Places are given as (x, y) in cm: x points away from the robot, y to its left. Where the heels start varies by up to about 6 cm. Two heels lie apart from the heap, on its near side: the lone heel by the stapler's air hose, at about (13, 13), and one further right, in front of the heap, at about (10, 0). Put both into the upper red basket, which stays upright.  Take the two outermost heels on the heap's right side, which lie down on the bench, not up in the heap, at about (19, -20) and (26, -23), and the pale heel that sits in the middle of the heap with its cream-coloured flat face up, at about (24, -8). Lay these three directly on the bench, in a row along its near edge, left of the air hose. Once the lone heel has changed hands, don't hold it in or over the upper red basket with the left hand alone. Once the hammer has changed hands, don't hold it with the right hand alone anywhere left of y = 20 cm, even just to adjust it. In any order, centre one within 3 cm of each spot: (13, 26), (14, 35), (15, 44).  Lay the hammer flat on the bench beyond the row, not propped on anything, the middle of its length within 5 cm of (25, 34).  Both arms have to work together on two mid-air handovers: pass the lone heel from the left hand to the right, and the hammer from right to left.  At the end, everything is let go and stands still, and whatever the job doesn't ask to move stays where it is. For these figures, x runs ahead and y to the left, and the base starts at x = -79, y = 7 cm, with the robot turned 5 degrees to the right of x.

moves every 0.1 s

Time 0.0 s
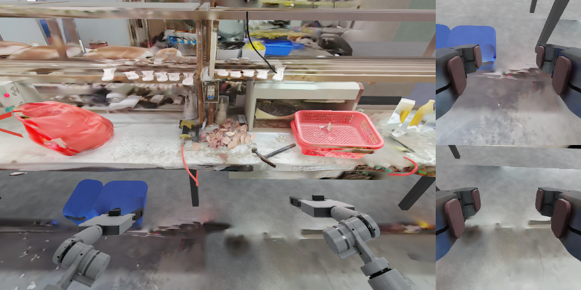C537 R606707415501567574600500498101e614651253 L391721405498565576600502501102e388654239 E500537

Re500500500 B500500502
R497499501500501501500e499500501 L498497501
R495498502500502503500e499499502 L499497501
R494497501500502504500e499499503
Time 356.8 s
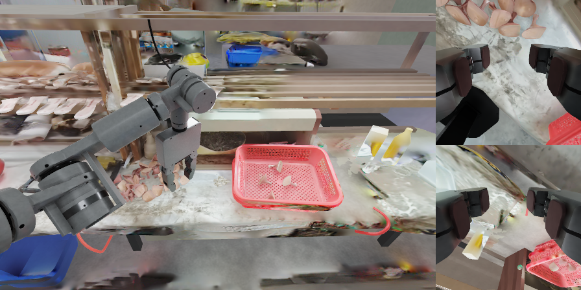C536 R694620342502593537416521450073e687588261 L463653396488598512570500572077e423573326 E500537

hold
hold
hold
hold
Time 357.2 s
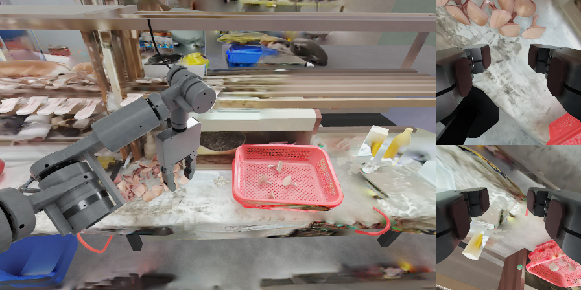C536 R694620342502593537416521450073e687588261 L463653396488598512570500572077e423573326 E500537

hold
hold
hold
hold
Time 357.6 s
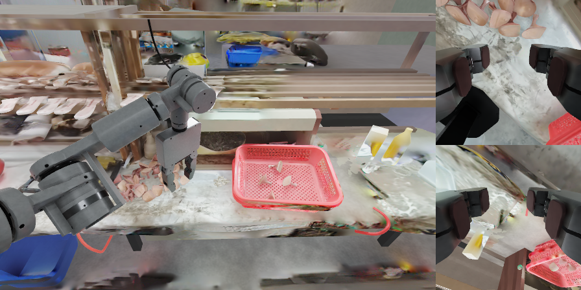C536 R694620342502593537416521450073e687588261 L463653396488598512570500572078e423573326 E500537

hold
hold
hold
hold
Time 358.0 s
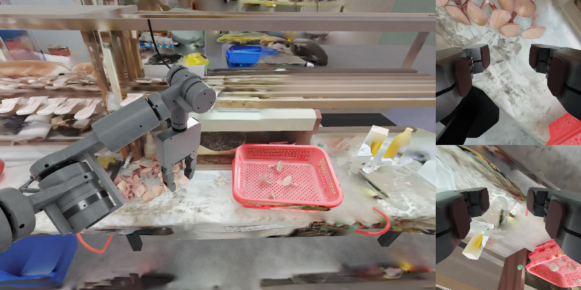C536 R694620342502593537416521450073e687588261 L463653396488598512570500572077e423573326 E500537

hold
hold
hold
hold
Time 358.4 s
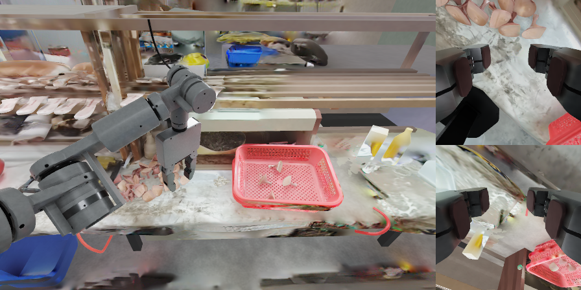C536 R694620342502593537416521450073e687588261 L463653396488598512570500572077e423573326 E500537

hold
hold
hold
hold
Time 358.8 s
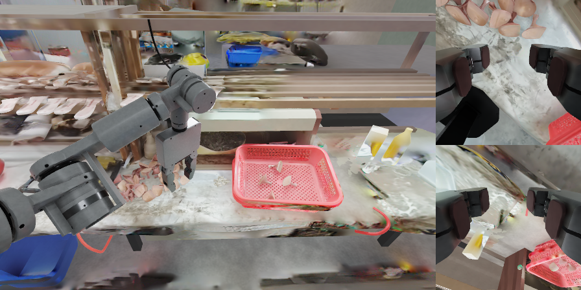C536 R694620342502593537416521450073e687588261 L463653396488598512570500572078e423573326 E500537

hold
hold
hold
hold
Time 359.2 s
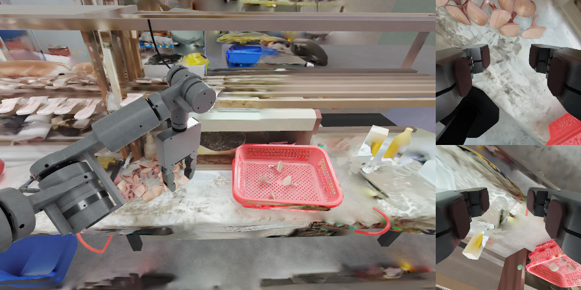C536 R694620342502593537416521450073e687588261 L463653396488598512570500572077e423573326 E500537

hold
hold
hold
hold
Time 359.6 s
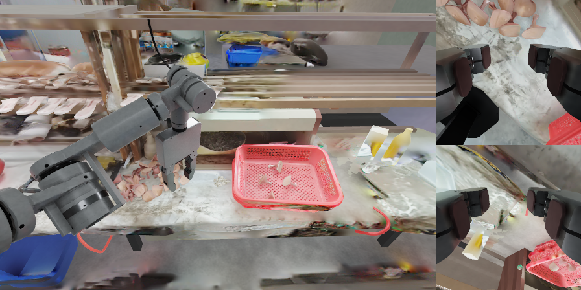C536 R694620342502593537416521450073e687588261 L463653396488598512570500572077e423573326 E500537

hold
hold
L499506500500500501494
L499512501500499501500
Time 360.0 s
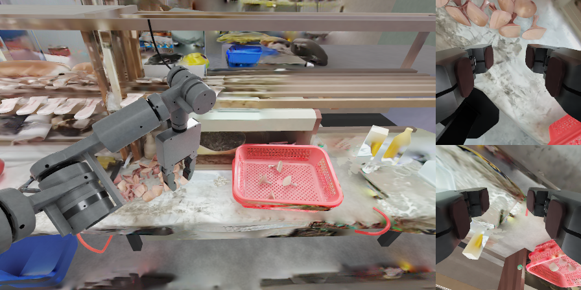C536 R694620342502593537416521450073e687588261 L463655396487598512569500572069e423573326 E500537

L499515501499498500507
L498515501
L498514501
L498514501500499500500
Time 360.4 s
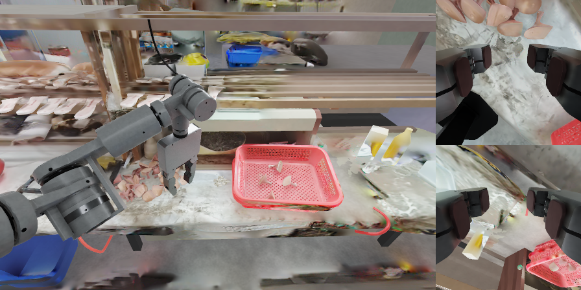C536 R694620342502593537416521450073e687588261 L463661396487598512568500573071e423576325 E500537

L498509501
L498510501
L499512501
L498513501
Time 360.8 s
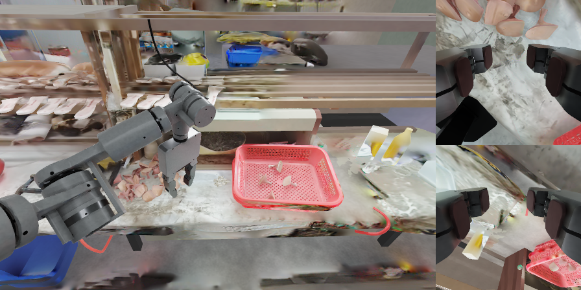C536 R694620342502593537416521450073e687588261 L462665397487598512568500573070e423578325 E500537

L498512501
L499507500
L499506501
L499508501
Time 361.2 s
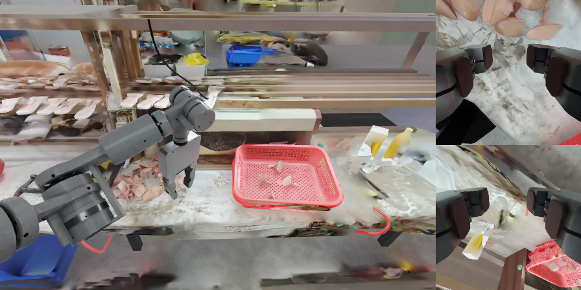C536 R694620342502593537416521450073e687588261 L462668397487598512568500573071e422580325 E500537

L499507500
L497503502
L495501504
L494500505
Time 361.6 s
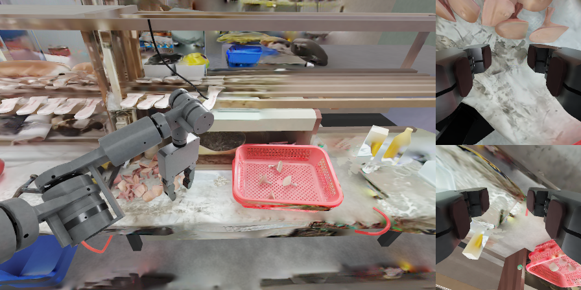C536 R694620342502593537416521450073e687588261 L460670398487598511568501573072e422580325 E500537

L495500504
L496500503
L497500503
L497500503
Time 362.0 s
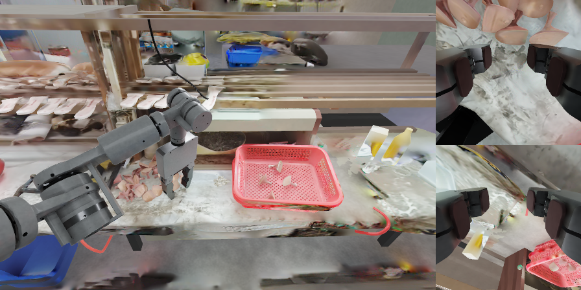C536 R694620342502593537416521450073e687588261 L459670400487598511568501573071e421580325 E500537

L497500503
L497500502
L497500502
L498500502
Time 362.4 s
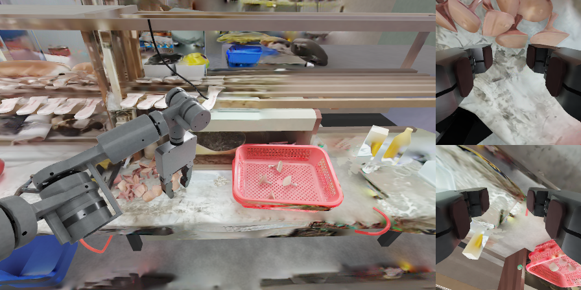C536 R694620342502593537416521450073e687588261 L458670401487598511568501573071e421579325 E500537

L499500501
L498500501
L498500502
L498500502
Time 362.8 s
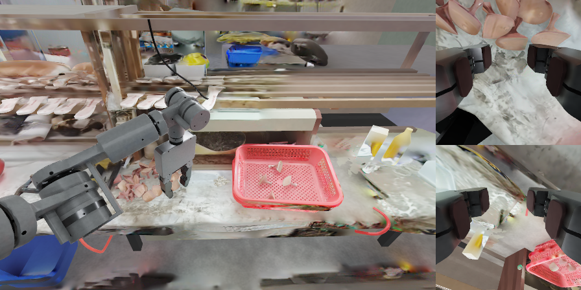C536 R694620342502593537416521450073e687588261 L457670401487598511568501573072e421579325 E500537

L498500502
L498500502
L498499502
L498500501
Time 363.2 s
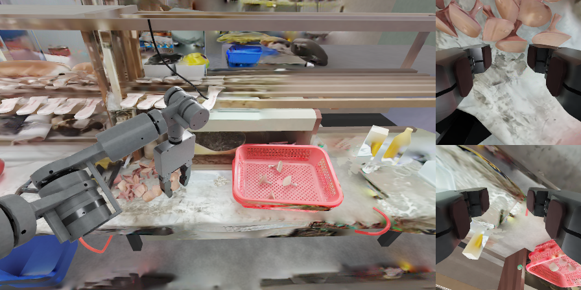C536 R694620342502593537416521450073e687588261 L456670402487598511568501573071e421578325 E500537

L498500502
L498500502
hold
hold
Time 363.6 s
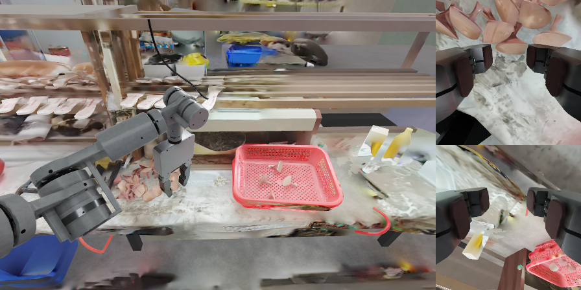C536 R694620342502593537416521450073e687588261 L456670402487598511568501573071e421578326 E500537

hold
hold
hold
hold
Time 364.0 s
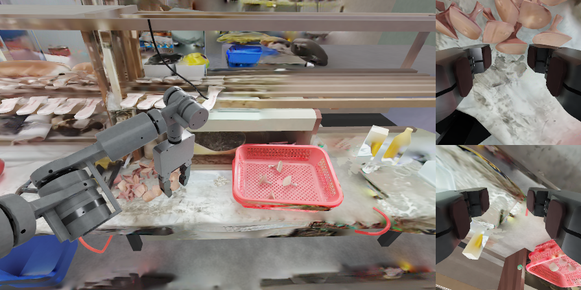C536 R694620342502593537416521450073e687588261 L456670402487598511568501573072e421578326 E500537

hold
hold
hold
hold
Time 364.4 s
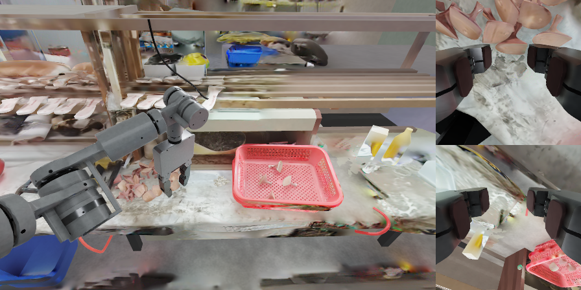C536 R694620342502593537416521450073e687588261 L456670402487598511568501573071e421578326 E500537

hold
hold
hold
hold
